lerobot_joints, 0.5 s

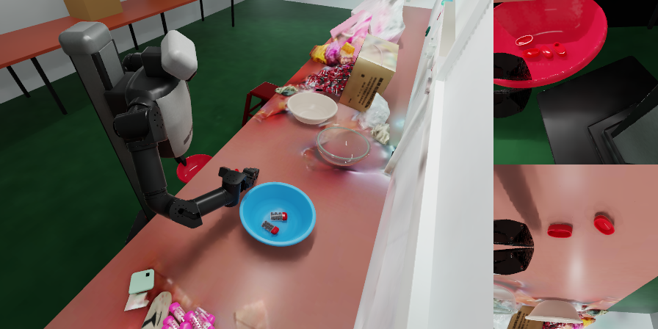R joints -20 -32 51 -92 63 -25 22, 393 58 38, 31 77 -56, 21 52 83, 0. L joints 77 22 -8 -110 -94 4 4, -54 210 -75, 46 -23 -85, -76 38 -52, 7. Camera 386 -888 1030, -4 71 -70, 100 5 0
{"right_j1.pos": -20.0, "right_j2.pos": -32.4, "right_j3.pos": 50.5, "right_j4.pos": -92.2, "right_j5.pos": 62.5, "right_j6.pos": -24.6, "right_j7.pos": 21.8, "right_grip.pos": 0, "left_j1.pos": 77.5, "left_j2.pos": 21.9, "left_j3.pos": -7.9, "left_j4.pos": -109.7, "left_j5.pos": -94.2, "left_j6.pos": 4.1, "left_j7.pos": 3.9, "left_grip.pos": 8}

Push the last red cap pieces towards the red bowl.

{"right_j1.pos": -19.2, "right_j2.pos": -29.6, "right_j3.pos": 52.6, "right_j4.pos": -88.8, "right_j5.pos": 65.9, "right_j6.pos": -23.3, "right_j7.pos": 19.0, "right_grip.pos": 0, "left_j1.pos": 77.5, "left_j2.pos": 26.7, "left_j3.pos": -2.6, "left_j4.pos": -110.4, "left_j5.pos": -87.9, "left_j6.pos": 0.7, "left_j7.pos": 3.6, "left_grip.pos": 0}
